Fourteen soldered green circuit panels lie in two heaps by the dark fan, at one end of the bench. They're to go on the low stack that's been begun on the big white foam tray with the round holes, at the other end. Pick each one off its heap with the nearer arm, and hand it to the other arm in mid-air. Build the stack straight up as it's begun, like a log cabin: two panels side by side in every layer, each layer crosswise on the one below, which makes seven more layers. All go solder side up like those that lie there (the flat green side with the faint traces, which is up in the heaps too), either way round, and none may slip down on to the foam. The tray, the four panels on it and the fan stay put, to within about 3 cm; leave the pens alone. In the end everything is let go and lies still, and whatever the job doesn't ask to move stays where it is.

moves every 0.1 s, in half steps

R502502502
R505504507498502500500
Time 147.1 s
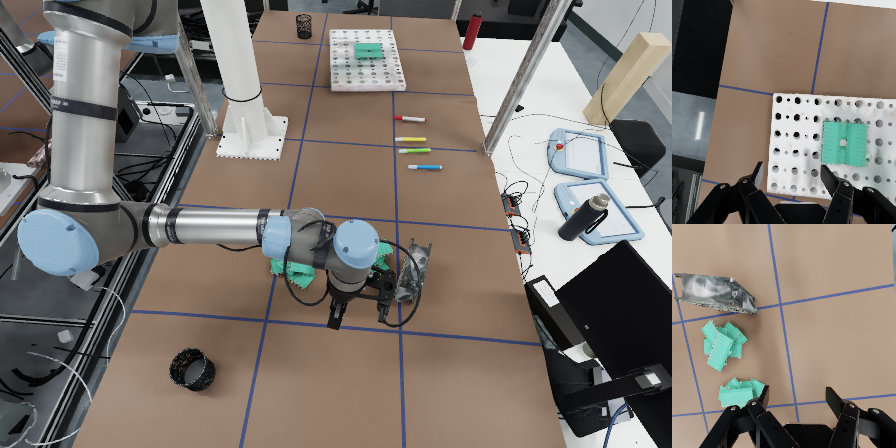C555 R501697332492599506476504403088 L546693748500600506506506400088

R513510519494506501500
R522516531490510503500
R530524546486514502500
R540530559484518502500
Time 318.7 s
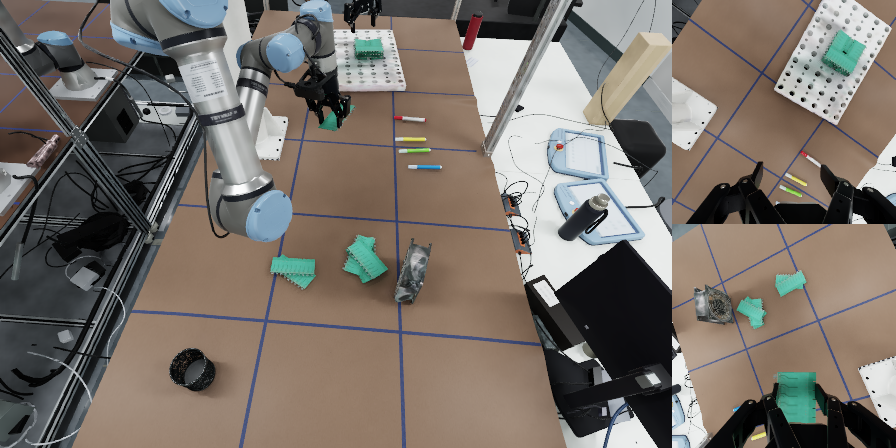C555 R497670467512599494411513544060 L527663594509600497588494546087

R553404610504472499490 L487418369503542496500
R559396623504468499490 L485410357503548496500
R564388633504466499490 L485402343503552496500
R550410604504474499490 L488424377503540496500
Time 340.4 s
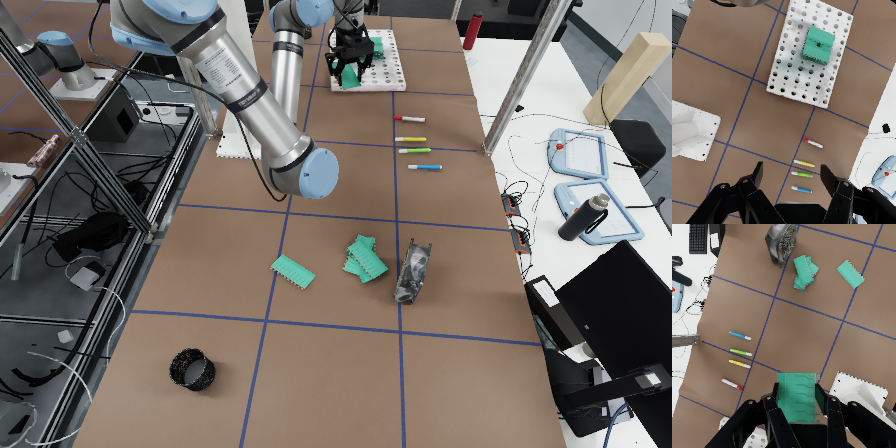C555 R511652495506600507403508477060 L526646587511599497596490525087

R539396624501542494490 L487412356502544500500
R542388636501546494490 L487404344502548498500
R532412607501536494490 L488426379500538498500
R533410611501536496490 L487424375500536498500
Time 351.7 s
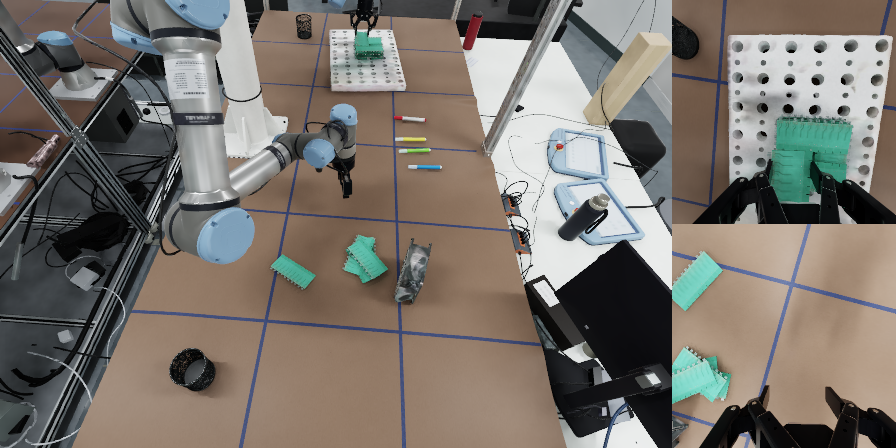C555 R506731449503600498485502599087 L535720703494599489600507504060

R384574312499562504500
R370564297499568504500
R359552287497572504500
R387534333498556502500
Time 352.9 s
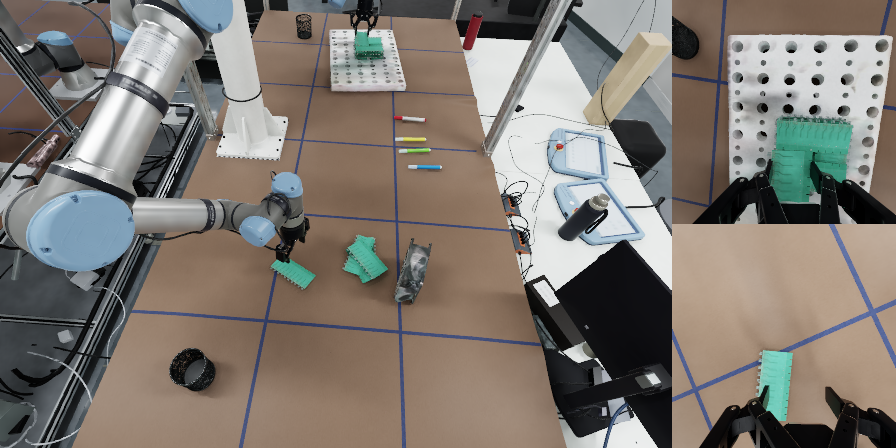C555 R466739392497600495551506586087 L535720703494599489600507504060

R451484438498522500500
R468488460498514500500
R481494476500508500500
R490496487
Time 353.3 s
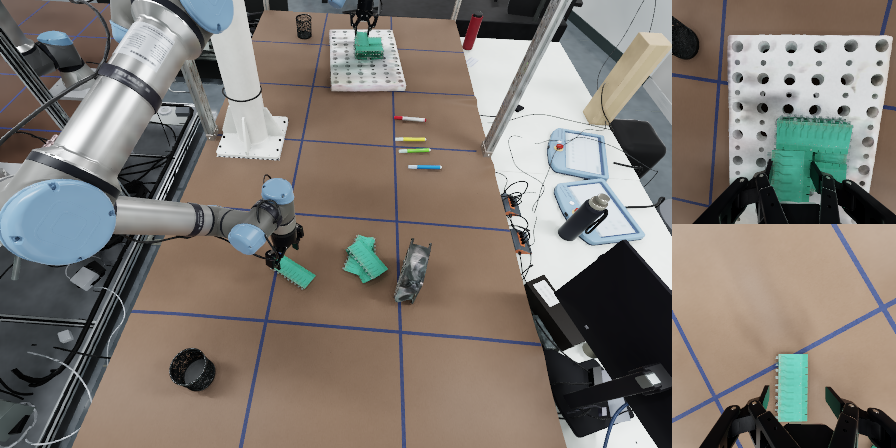C555 R462738386497600495557506582087 L535720703494599489600507504060

R495498493
R497498494
R497500496
R497500496
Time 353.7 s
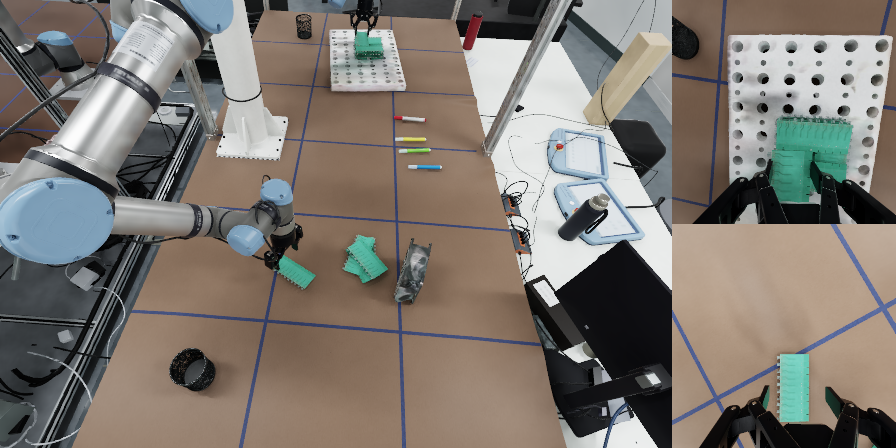C555 R461738385497600495557506582087 L535720703494599489600507504060

hold
hold
hold
hold
hold
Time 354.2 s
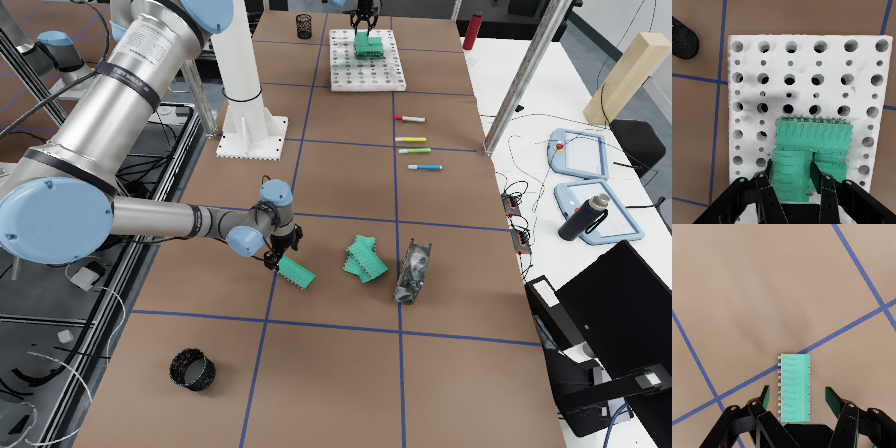C555 R461738385497600495557506582087 L535720703494599489600507504060

R497508504500500500478 L499504510
R491516509498500502478 L499508520
R487524512498500502478 L500512528
R486528514 L500514532502500500490
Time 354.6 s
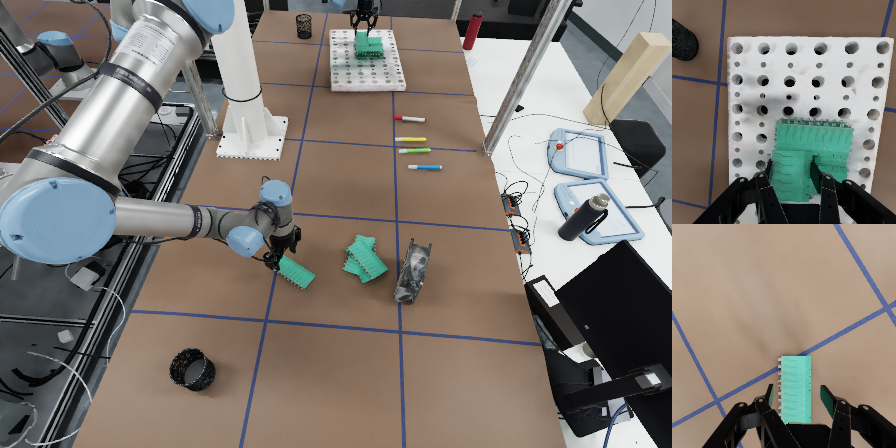C555 R460739385496600495558507581070 L535721704494599489600507504060

R486528516500500500490 L500514532
R488524514 L499512526
R491522511 L501512522
R493522509 L500514518
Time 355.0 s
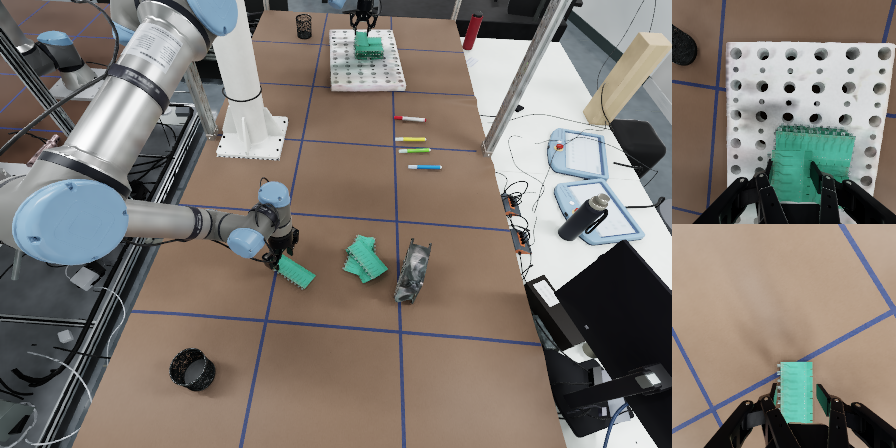C555 R458742386496600494558507581065 L534723708494599490600507504060

R495522509 L500514516
R495522507 L500514516
R497520506 L500514514
R497520506500498502500 L500514512
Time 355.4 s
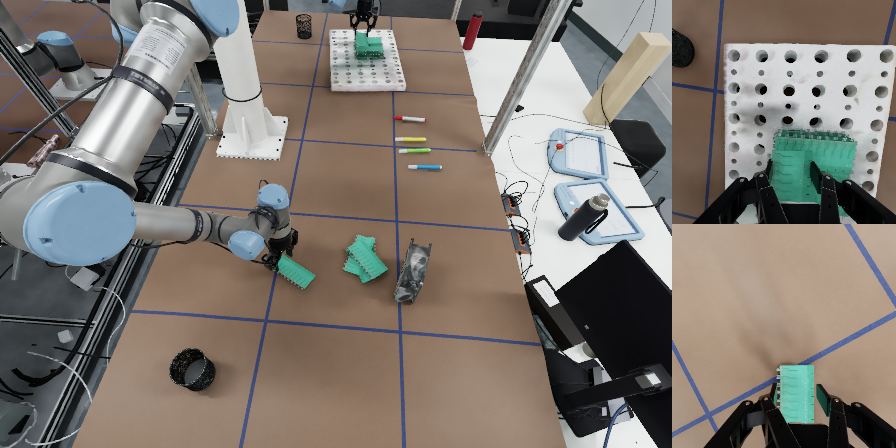C555 R457744387496600495558507581065 L535724709494599490600507504060

R497518506 L499514510
R499516506 L499512510
R499514506 L499512508
R499514506 L499510506
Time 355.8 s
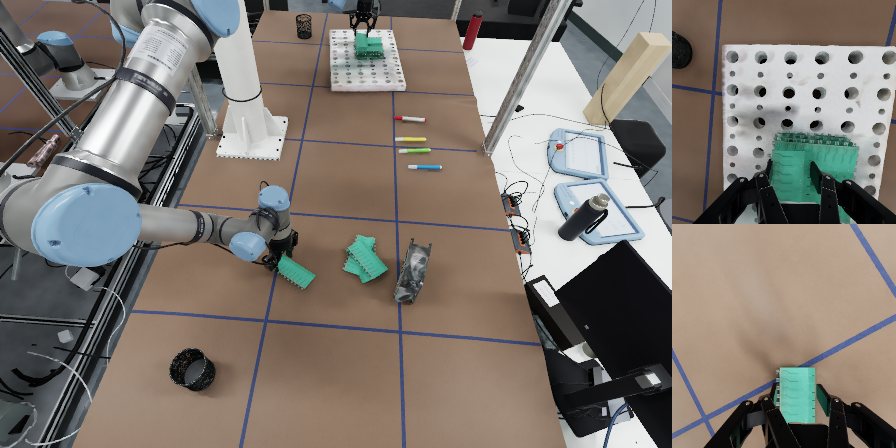C555 R457746387496600494557507582065 L534726711494599490600507504060

R499512506 L499510506
R499512506 L499508506
R499510506 L501508504
R499508506 L501506504
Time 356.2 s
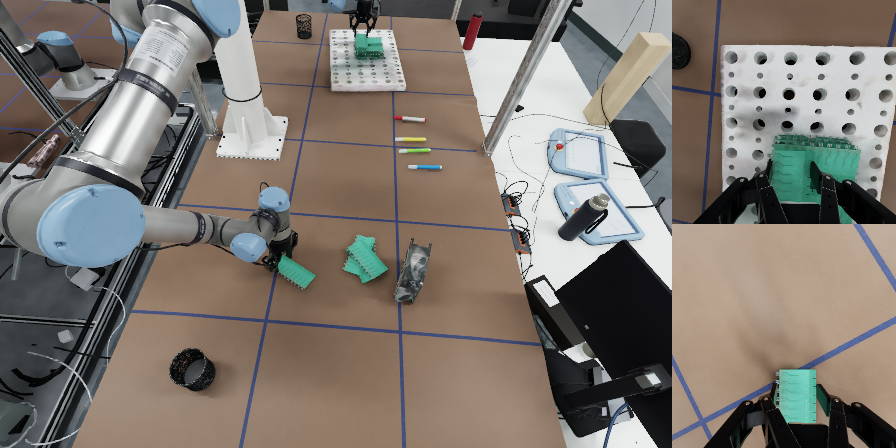C555 R457748387495600494557507582065 L534727712494599490600507504060

R499508504 L500506502
R501508504 L500506500
R501508504 L500506498
R501508504 L500508498
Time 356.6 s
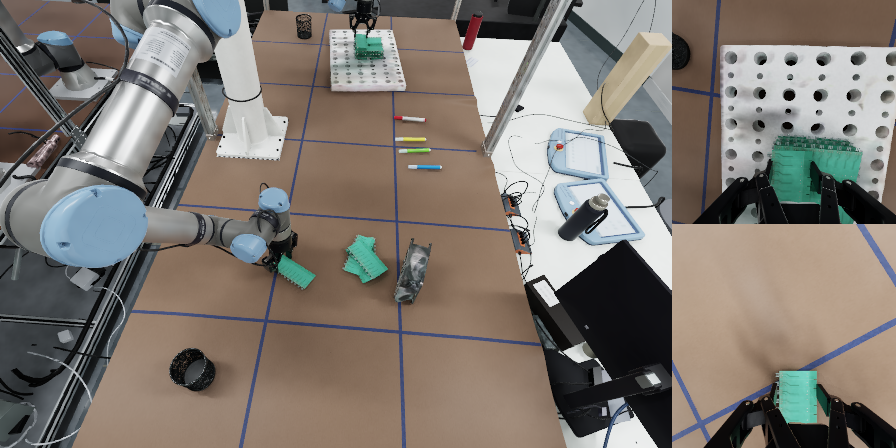C555 R457748387495600494557507582065 L534727712494599490600507504060

R501508504 L500508498
R501508504 L500508498
R501508504 L502508498
R501506504 L502506498
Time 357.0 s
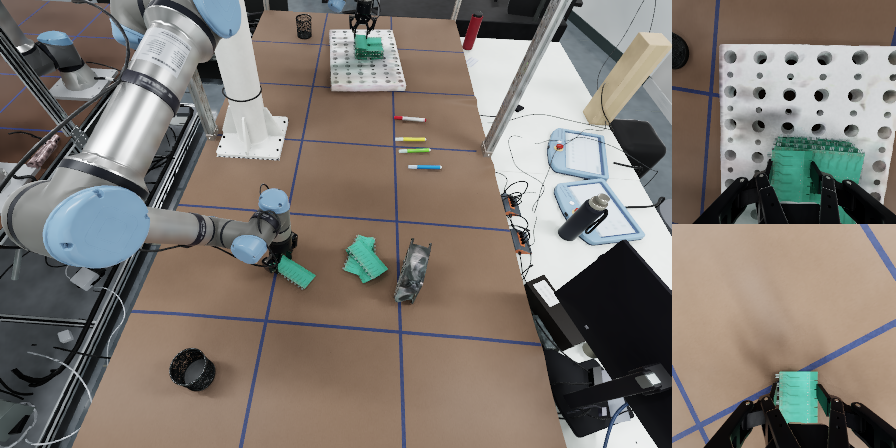C555 R457749387495600494557507582065 L534728712494599490600507504060

R501506504 L502506498
R501506504 L502506498
R501506504 L502504498
R501504504
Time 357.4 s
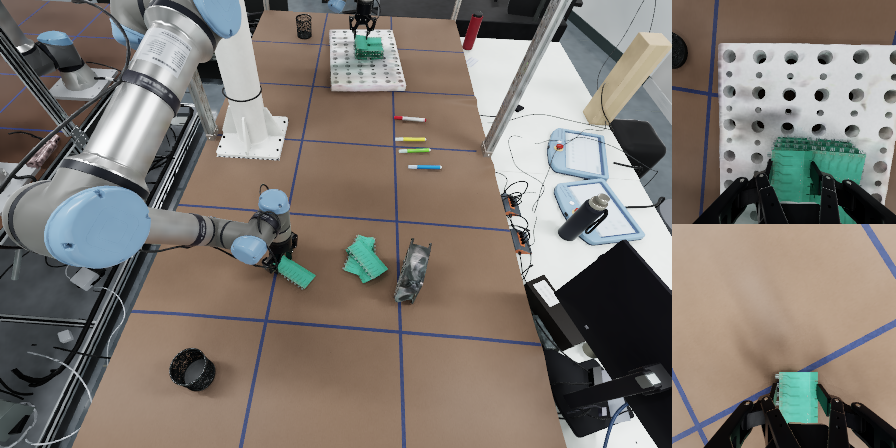C555 R457750387495600495557507582066 L534729712494599490600507504060

R501504504
R501504504
R501504504
R503502506
R503502506
R503502506
R503500504 L500500500500502500514
R503498504 L498500500500502500511
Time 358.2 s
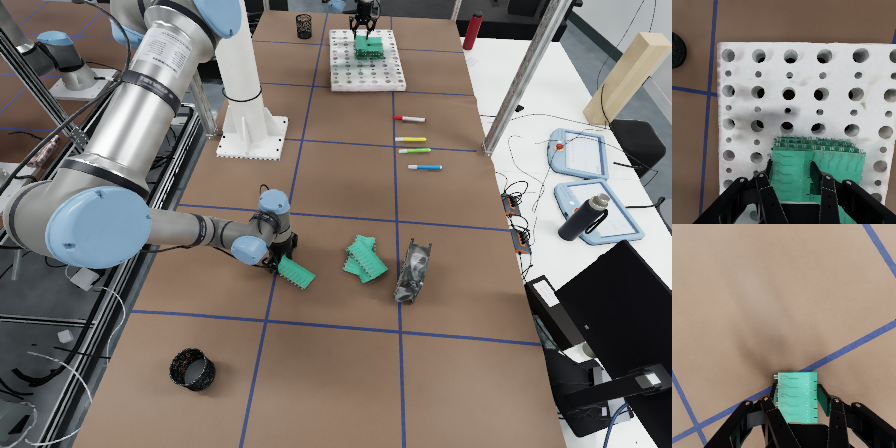C555 R457750387495600495557507582066 L534729712494599490600507504060

R500500500 L500500500500500500511
L500500500500500500511
L500500500500500500508
hold
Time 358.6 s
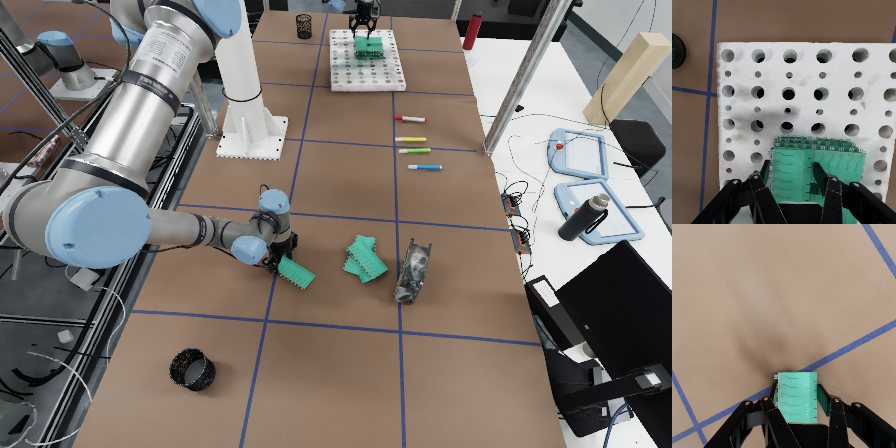C555 R457750387495600495557507582066 L534729711494599490600507504071

hold
hold
hold
R500498502
R500498502
R503498504
R503500504
hold
R502502502
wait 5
R500500502
R500498502
hold
hold
R500498502500500500493
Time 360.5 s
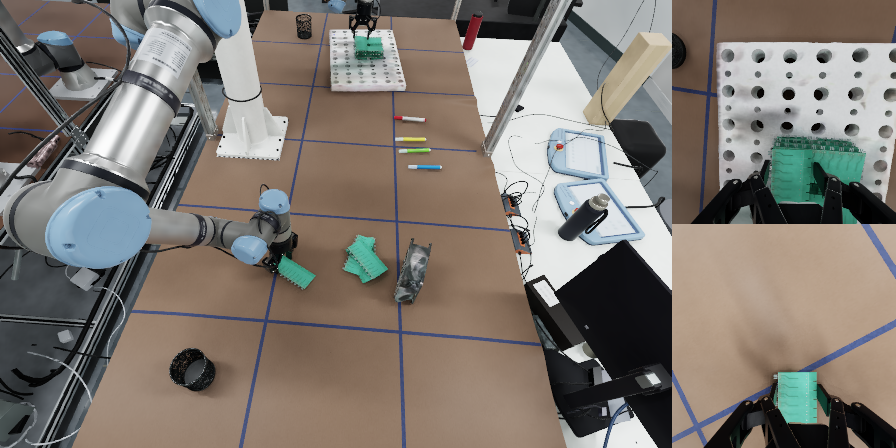C555 R457750387495600495557507582066 L534729711494599490600507504071

R500498500500500500493
R500484500500500500493 L500486500
R500472500 L500472500
R508444517500492500466 L499444478500500500509
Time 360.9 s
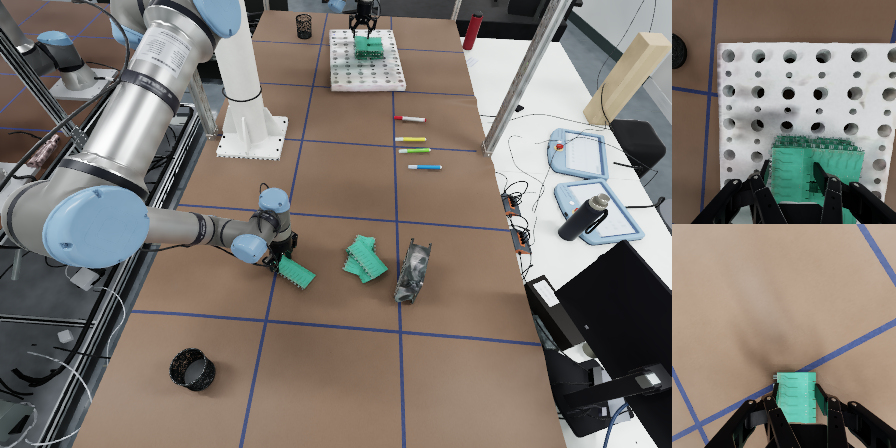C555 R457748388495600495557507582060 L534728711494599490600507504071

R517420534498482500467 L496422456500500498509
R533398566498468500467 L493406418501502496517
R545384593498454500467 L491396386501502496517
R555378614498446498490 L490392362501502494510
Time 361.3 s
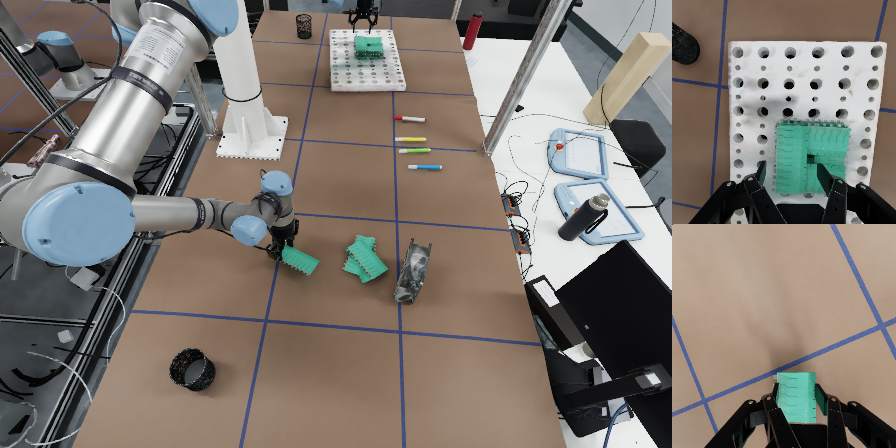C555 R460737394496600493547508588060 L534717703495599490600505503083

R545404593498456498490 L489418386501502496508
R548404603500454498490 L490418378
R551400608500450498490 L489416370501502496500
R558392621500446498490 L489408356501504496500
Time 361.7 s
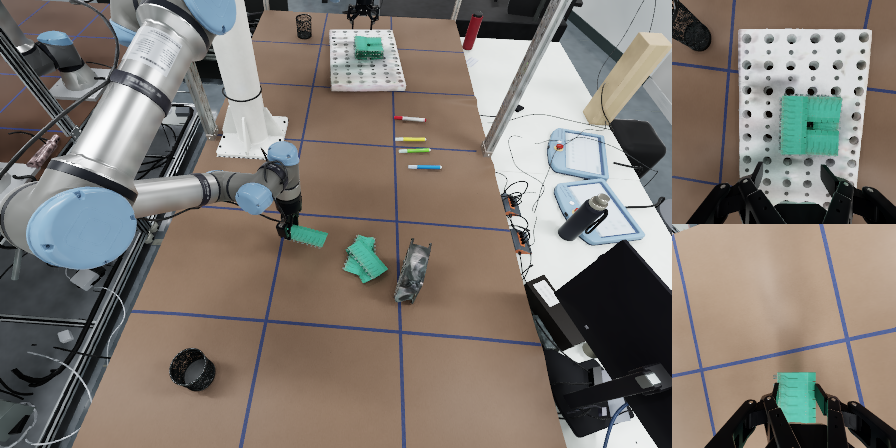C555 R466725407498600492528508596060 L533707688496600491600504502087

R564382631498440498490 L489402344501504494500
R550406602498454500490 L490422378
R550404604498452500490 L489420374
R551400608498450498490 L489418370501502496500
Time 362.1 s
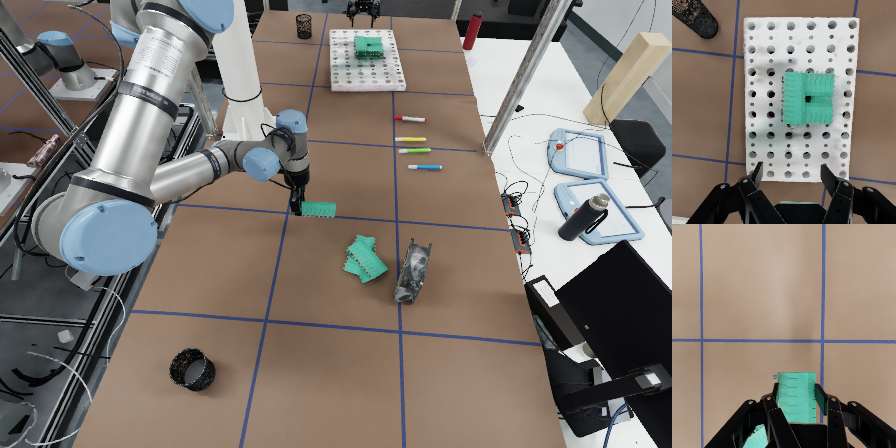C555 R473713421500600491507509599060 L532697671498600491600502501087

R556392622500446498490 L489408356501502496500
R562382631500440498490 L487400342501504494500
R550406602500454498490 L490422376
R550404604500452498490 L489420374501504494500
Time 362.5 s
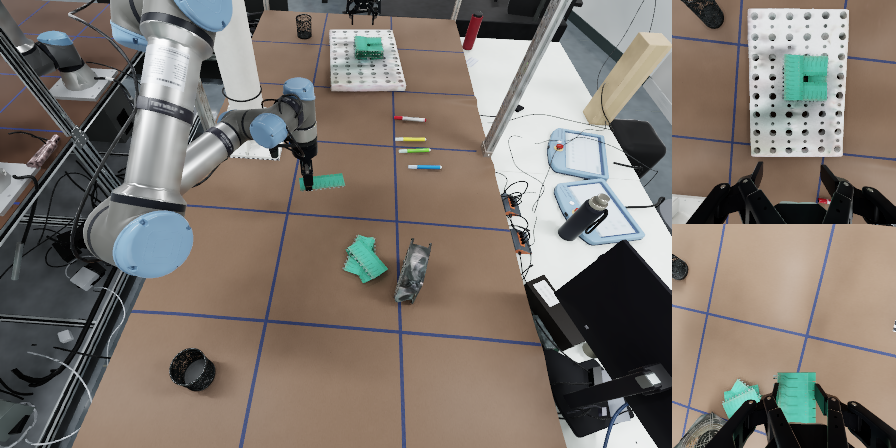C555 R479700435503600491485509598060 L531686654500600492600500499087

R553400608500450498490 L489418370
R558390619500444498490 L489408356501502494500
R562382631500440498490 L487400344501502494500
R548406603500454498490 L490422378
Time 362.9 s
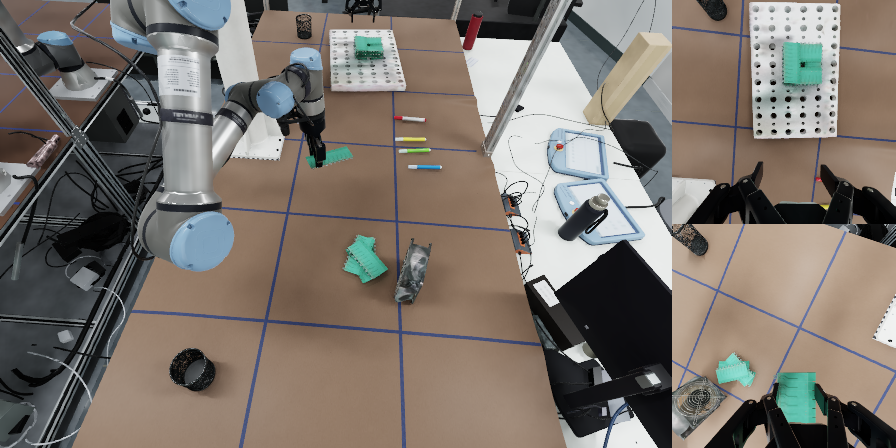C555 R486688449505600492464510593060 L530676638503600492600497498087

R548404605500452498490 L489420374501502496500
R551400608500450498490 L489418370501504496500
R556390620500446498490 L489408356501504496500
R562380631500440498490 L487400342501504494500
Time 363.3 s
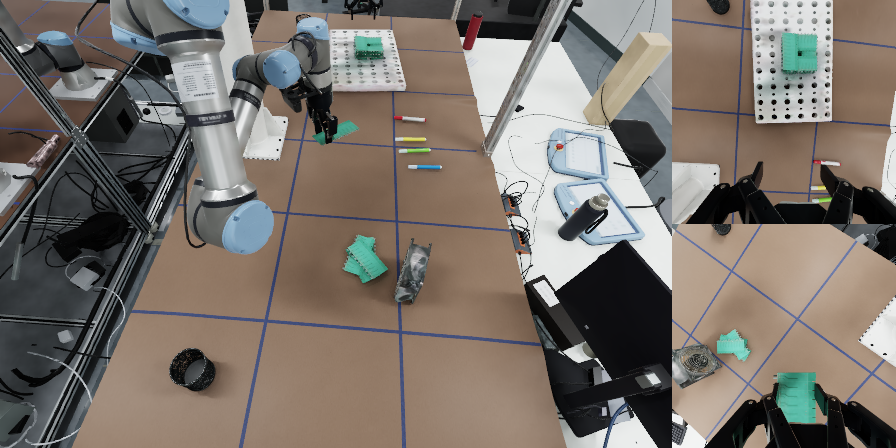C555 R492677462508599493446510583060 L529666622504600493600495497087

R548406603500454498490 L490422376
R550404606500452498490 L489420374
R553400610500450498490 L489416370501502496500
R558392621500446498490 L487408356501504496500
